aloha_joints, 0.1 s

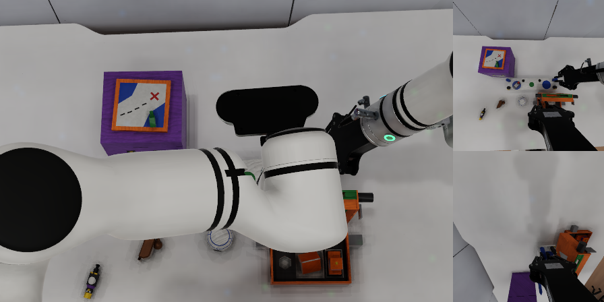R joints 67 104 -113 -21 83 67 98, 423 -84 77, 1 42 -91, -100 3 1, 13. L joints -99 -92 -17 -76 -89 61 94, 341 7 160, 17 -1 -99, -2 -100 1, 14. Camera 162 78 931, 31 -2 -95, -8 -100 0
[-1.726, -1.601, -0.297, -1.331, -1.549, 1.071, 1.637, 0.23, 1.171, 1.822, -1.975, -0.375, 1.455, 1.171, 1.716, 0.21]

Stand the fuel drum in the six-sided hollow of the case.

[-1.759, -1.647, -0.277, -1.419, -1.493, 1.055, 1.501, 0.00, 1.171, 1.822, -1.975, -0.375, 1.455, 1.171, 1.716, 0.00]
